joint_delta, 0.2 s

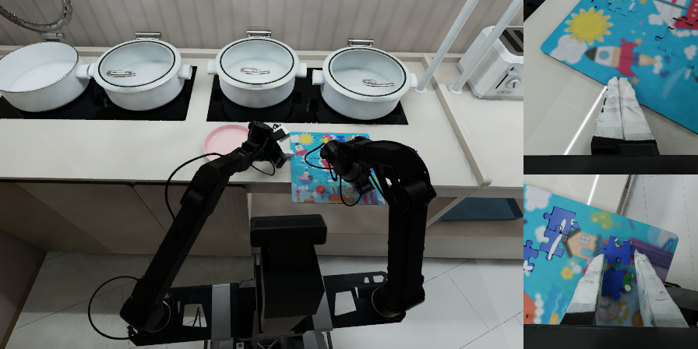R joints 18 120 -81 56 -42 100, 335 -335 35, 14 -65 -75, -98 -20 0, 32. L joints -36 151 -118 -1 -27 17, 490 -102 15, 36 -79 -50, -91 -41 -1, 0. Camera -113 44 809, 54 -4 -84, -6 -100 0

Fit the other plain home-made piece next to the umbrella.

R502501506495501502501
